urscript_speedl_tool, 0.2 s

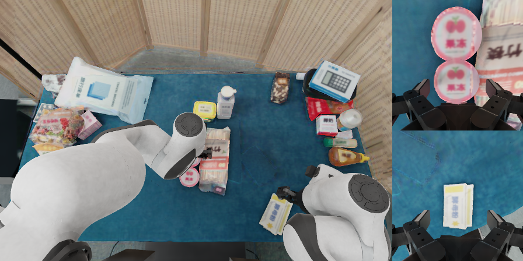R 310 742 37, 0 100 0, 88 0 -47, 85. L -18 826 213, 0 100 1, 100 0 -10, 84. Camera 879, 0 93 36, 100 0 0

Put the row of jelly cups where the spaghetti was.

speedl(in_tool([0.000, 0.000, 0.000, 0.00, 0.00, 0.00]), a=5) # right
rq_move(1) # right
speedl(in_tool([0.002, 0.001, 0.000, 0.00, -0.01, 0.02]), a=5) # left
rq_move(0) # left
